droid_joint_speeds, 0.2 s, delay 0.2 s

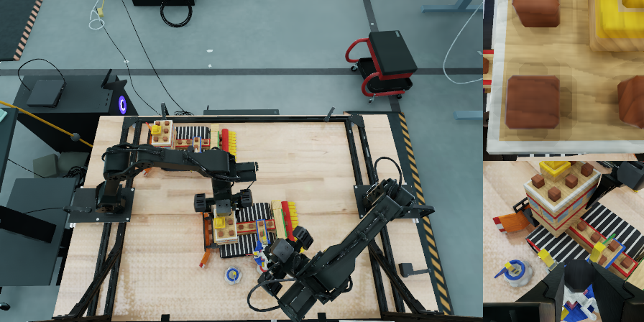R joints 41 117 111 -75 46 78, -186 -61 209, 45 54 -71, 77 -64 0, 20. L joints 4 117 91 -64 31 88, -62 64 103, -50 -5 -87, -10 100 0, 63. Camera -304 19 1016, 43 -1 -90, -1 -100 0

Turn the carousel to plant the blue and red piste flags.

[-0.02, -0.35, -0.54, 0.59, -0.08, -0.56, 1.00, 0.00, 0.00, 0.00, 0.00, 0.00, 0.00, 0.72]
